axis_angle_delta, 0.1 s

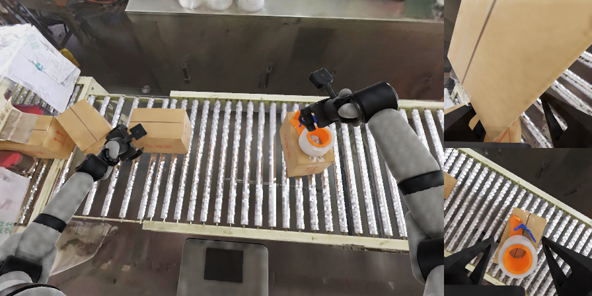R 570 -273 258, 39 21 -90, 49 -87 1, 88. L 531 343 98, 59 -11 -80, -70 -57 -44, 80. Camera 200 -41 848, 39 6 -92, 6 -100 -4

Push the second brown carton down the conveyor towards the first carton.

right position: 0.0 0.0 0.0; gripper: 9.0
left position: 3.0 -3.8 0.6; rotation: -0.37 0.26 -0.89 9.5; gripper: 8.0
